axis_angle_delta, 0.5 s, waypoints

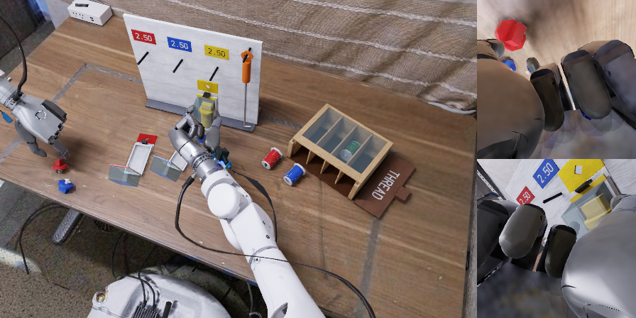R 648 -38 165, 100 4 7, 4 -100 -2, 47, tips -17 -139 238, -16 -194 238, 4 -138 136, 28 -137 128, 37 -151 114. L 446 326 67, -5 13 -99, 32 -94 -14, 31, tips -55 148 221, -53 186 222, -24 140 125, -1 144 121, 16 150 113. Camera 84 -330 901, 52 18 -84, 33 -94 0

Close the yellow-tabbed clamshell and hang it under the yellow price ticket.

right position: 0.6 0.0 0.2; rotation: 0.50 -0.87 0.00 0.2; gripper: 3.4; thumb: 0.0 0.1 0.0; index: 0.0 0.1 0.0; middle: 0.0 0.0 0.0
left position: 0.0 0.0 0.0; rotation: -0.10 -0.14 -0.98 0.1; gripper: 3.0; thumb: 0.0 -0.1 0.0; index: 0.0 0.0 0.0; little: 0.0 0.0 0.0
